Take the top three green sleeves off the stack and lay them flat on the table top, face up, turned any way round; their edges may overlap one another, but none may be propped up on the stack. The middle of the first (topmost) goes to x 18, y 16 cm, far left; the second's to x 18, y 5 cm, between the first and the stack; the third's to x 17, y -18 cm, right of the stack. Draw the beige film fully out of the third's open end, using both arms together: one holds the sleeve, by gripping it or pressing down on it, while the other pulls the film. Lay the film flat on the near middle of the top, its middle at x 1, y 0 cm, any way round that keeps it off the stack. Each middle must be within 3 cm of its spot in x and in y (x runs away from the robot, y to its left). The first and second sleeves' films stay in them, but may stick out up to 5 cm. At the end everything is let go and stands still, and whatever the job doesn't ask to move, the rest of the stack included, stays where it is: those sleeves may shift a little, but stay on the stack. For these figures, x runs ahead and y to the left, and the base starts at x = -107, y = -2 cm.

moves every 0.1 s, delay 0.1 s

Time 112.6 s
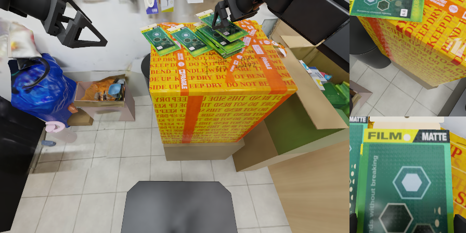C561 R542568382470582549585499553083e607534297 L453551338553574540559501419099e381547264

hold
R505500494500496500500 L506503502500504499500
R509500487500492500500 L511506505500507499500
R519501480500488500500 L518511510499512498500e507491518
R524504474500485500500 L529513513499517497500e512490527
R527505472500485499500 L527516516498517500500
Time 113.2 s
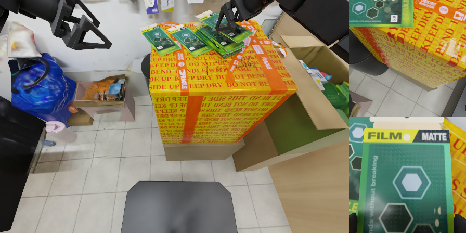C561 R546565375461581543573499568083e613533293 L458554340560574532545503410099e384547268

R525509469499484499500 L529516517497517498500
R522510469498483499500 L532517516498518497500
R523510469498483500500 L530516517498517498500e525491535
R524509470499483500500 L531516517498516498500e527486535
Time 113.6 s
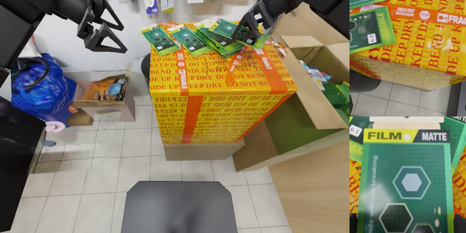C561 R553565362450581531551499586083e622531285 L469560344568572514519501402099e393545280

R527510471499484499500 L529515517499516500500
R525510473498486499500 L536515514498515498500
R523511476498488499500e510504487 L541514511497512498500
R518511484498492499500e506506491 L531509508498508499500e527492523
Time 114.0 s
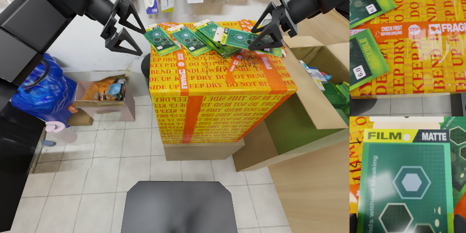C561 R560565350445581518527497596083e628530279 L481565349570571498497501400099e403542292

R516511490497496500500 L530505505499505500500e521492518
R516509490497495500500 L531505503500505502500
R518509489498495499500 L543506499500506500500
R515510494 L533505498500505500500
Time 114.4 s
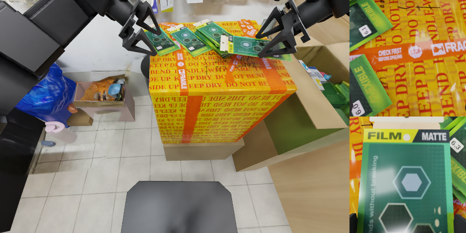C561 R562565344443581511516497599083e629530277 L492567350570572494491500400099e411541298

R513509496498499499500 L530502496
R511509493498497499500 L532503497
R513509494497498499500 L542503494
R511509496 L536501491500504499500
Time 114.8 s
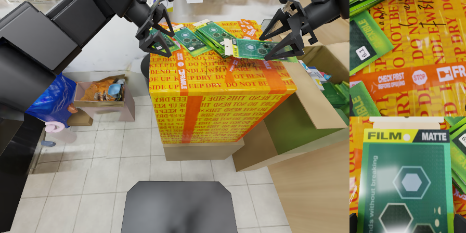C561 R564565342442581508510497599083e630530276 L502568351569572494492500400099e418543301

R510510500498502499500 L534500491500503499500
R508508501 L534502494
R508508501498502499500 L544502491
R507508501498502499500 L535501489501504499500
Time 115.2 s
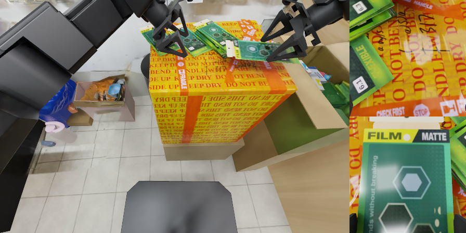C561 R565565341442581508510498600083e631529276 L514567350569572495492500400099e425544304

R507509501498502499500 L533502489500503499500
R506507501 L534505492
R504507500 L535505491
R502505499 L537505488499504499500
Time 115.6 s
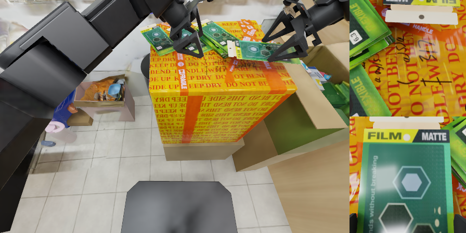C561 R567566342442581508511498599083e631529275 L525566348570571494490502401099e432545306

R501504499 L532507492
R501503499 L522508495
R500502500 L521507494499501500493
L520506495499500500493
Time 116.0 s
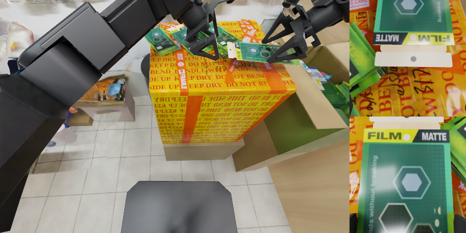C561 R567567342442581507511499599083e631529275 L533567347570571494489502401096e439546308

L519506494
L519506493
L516506494
L515506495
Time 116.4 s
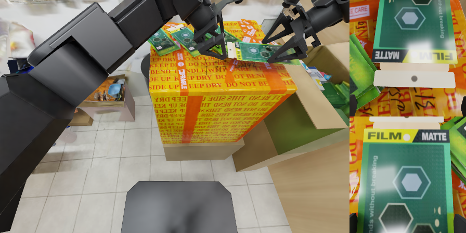C561 R567567342442581507511499599083e631529275 L538567346571571494490501401092e442546308

L514506494
L511506495
L511505495
L512505496
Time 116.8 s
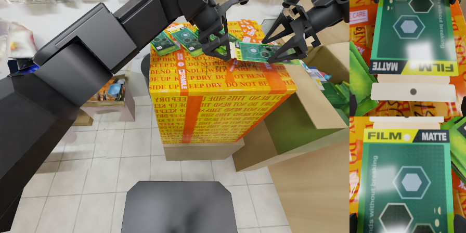C561 R567567342442581507511499599083e631529275 L541567346571571494490501401092e445546309

L514505494
L512504495
L508504495
L506504497
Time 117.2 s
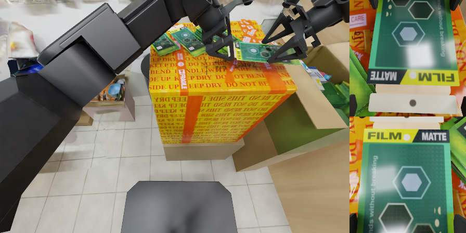C561 R567567342442581507511499599083e631529275 L543567345571570493490501401092e446546309

L506504497
L505504497
L506504496
L505503496
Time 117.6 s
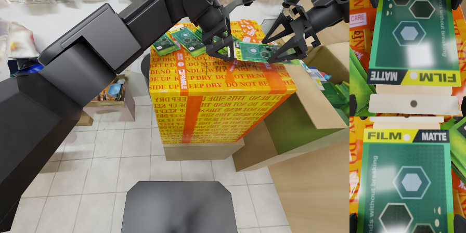C561 R567567342442581507511499599083e631529275 L543567345570571493489501401092e447546309

L503502497
L501502499
L500502499
L500502499
L500502499
L500502499
hold
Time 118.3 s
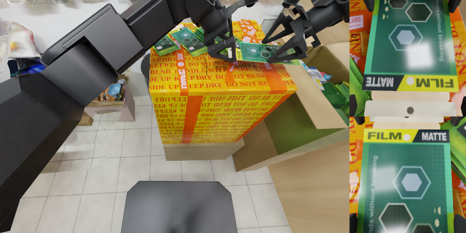C561 R567567342442581507511499599083e631529275 L544568345570571493489501401092e447546309

hold
hold
hold
L499501501500500500466
L499501501500500500466
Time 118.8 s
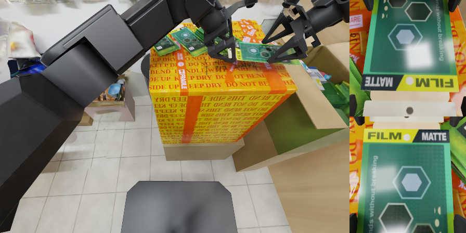C561 R567567342442581507511499599083e631529275 L544568345570571493489501401079e447546309

L493501502500500500480
L486501503500500500494
L476501504500499500493
L466501506500499500493
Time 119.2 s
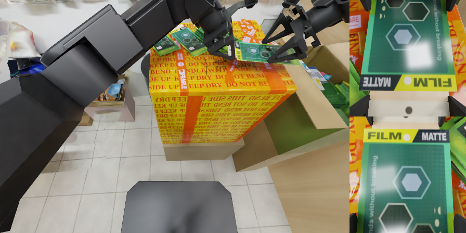C561 R567567342442581507512499599083e631529275 L543568344570571492488501401065e445546308

L455501508
L454500508
L455498508
L455497508
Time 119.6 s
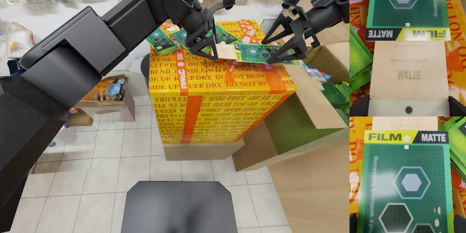C561 R567567342442581507511499599083e631530275 L529569346570571491487501401066e436546307

L453497508
L456497508
L469497506
L475496505
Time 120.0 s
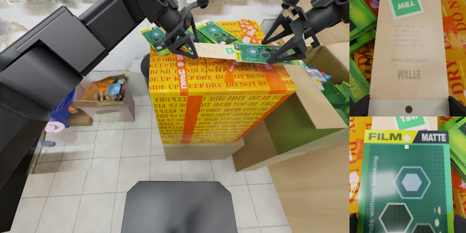C561 R567567342442581507511499599083e631530275 L516570348569572492488501401065e427545304

L477496504
L475496505
L477496505
L481496505
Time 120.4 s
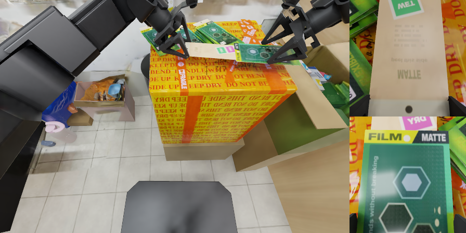C561 R567567341442581507511499599083e631530275 L510570348569572491487501401065e424545303

L483496505
L484495505
L482495504
L482495505
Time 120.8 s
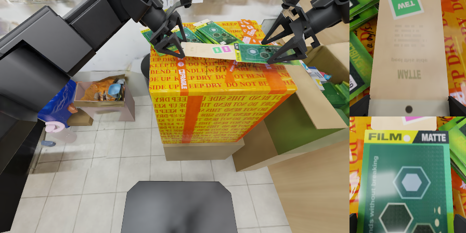C561 R567567342442581507511499599083e631530275 L507570348569571491486501401065e422545302

L484495505
L488495505
L489495505
L490495505
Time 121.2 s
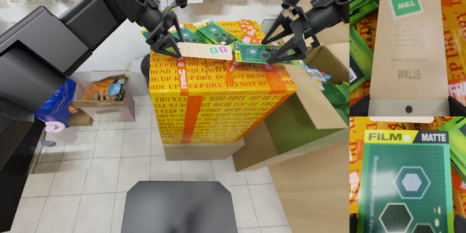C561 R567567342442581507511499599083e631530275 L506570348569572491486501401065e420544302

L490495505
L490495505
L490495505
L492496505
L497496503
L500498501
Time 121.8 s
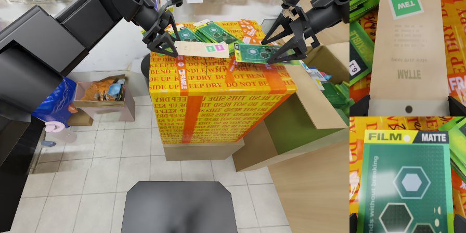C561 R567567342442581507511499599083e631530275 L503569349570571492488501401065e419544301

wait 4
R501500503500503500500
R502500506500506500500
R502500509500508500500
R503499512501510500500
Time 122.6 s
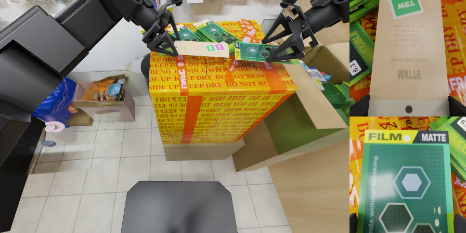C561 R568567345444582511520500598083e631530275 L503569349570571492488501401065e419544301

R504499516501514500500 L504500497500498500490
R504500517500516501500 L508501493500497500490
R502500516500516501500 L515501485501497500504
R502500517500517500500 L520506479500495501500
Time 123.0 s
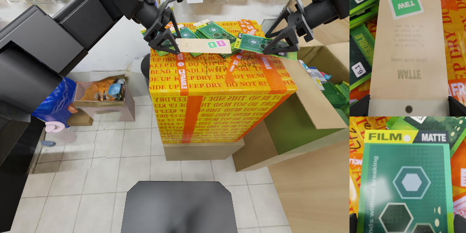C561 R571567354449582525544500590083e631530275 L506568349571571497495500400065e418546300

R500499517501516500500 L523506475500495500490
R498499517501515501500 L523503474502496500490
R497499517501515501500 L520504477502497500504
R495500518501515500500 L518506479501498499500
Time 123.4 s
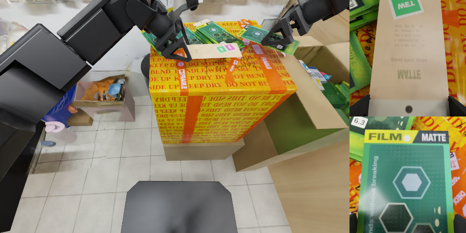C561 R576567363459583539568499573083e630531275 L513569342570571504505500400065e418552298

R490499518501514501500 L515510484501498499490
R490499519501515501500 L515513485
R492499519501515501500 L512516488500501500504
R492499519500514501500 L510518491
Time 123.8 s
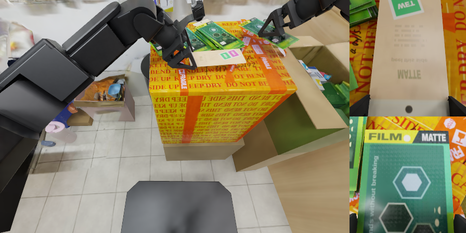C561 R578567372472582549585499552083e627533279 L515574340570571508510501401065e418556296

R492499518500513501500e485511514 L510518491500501500490
R493498519501513501500e485511515 L509517492
R495502517501512503500 L509512491499502500504
R499510515499512501500 L509509493
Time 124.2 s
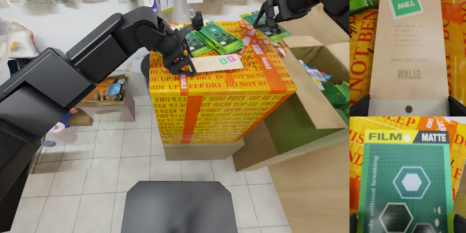C561 R577565379481581555594499534083e623535284 L515578339570571509511501401065e418559294

R500512513499510501500 L509507493500502500521
R496513511499508501500 L509506493500502500521
R498518509499507500500 L507497492499503500516
R497524507499505500500 L504486492
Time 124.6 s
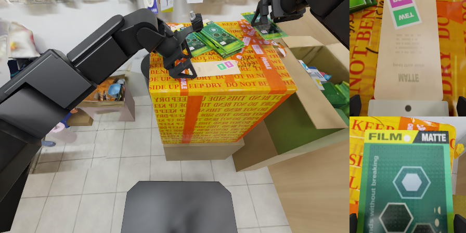C561 R578568384489581558598499521083e619537287 L515579339570571508511501401086e418559294

R498527504499503500500 L501473495500501500500
R497528501 L497463498502499500500
R497522499 L496462500503500500500
R496519499 L490465503503497501500
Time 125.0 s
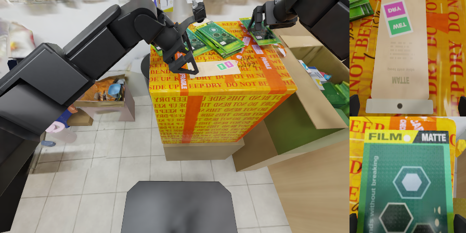C561 R579575385490581558599499517083e618540287 L515569337570571507511498401087e417556296

R495516499 L487468505501493502500
R495516499 L488465504502494502500
R495515499 L487463506503493502500e487469505
R495513499 L486464507502491503500e485464504
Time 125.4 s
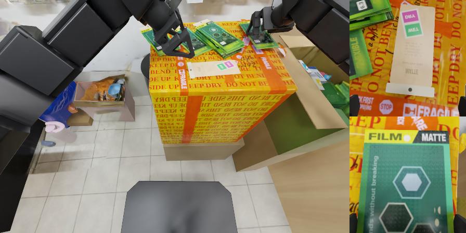C561 R579578385491581558599499517083e617541287 L510557340567573514523497403087e414549297

R495510499 L487477504502494505500
R495509499499499500514 L493482500501496503500
R495509499499500500510 L494484500500495503500
R495499497499500500506 L494481501501496502500e491471502
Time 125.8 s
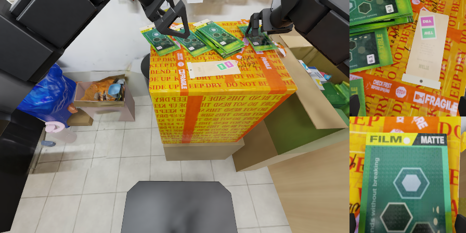C561 R579579385490581558599500517093e617541287 L504549343561576521534498406087e410539297

R496487496 L494481502502497502500e489467501
R498469496503499500500 L493493501502498504500
R498456497506498501500 L500501497
R498452498508498501500 L503505495e497488500
